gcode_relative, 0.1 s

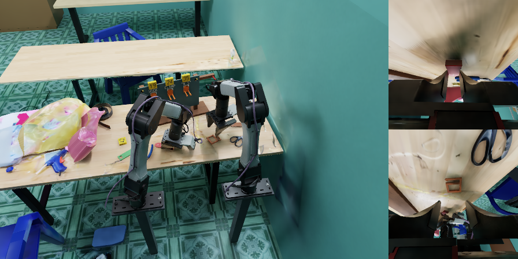R 313 -143 72, 0 -1 -100, -94 -34 0, 68. L 297 104 12, 8 20 -98, -94 33 -1, 29. Camera -539 74 974, 69 -10 -72, -14 -99 0

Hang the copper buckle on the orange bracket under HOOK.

T1 G91 G1 X0.0 Y0.0 Z0.0 A0.0 B0.0 C0.0 S69.1
T2 G91 G1 X-0.5 Y0.0 Z3.8 A0.0 B-0.2 C0.0 S16.6
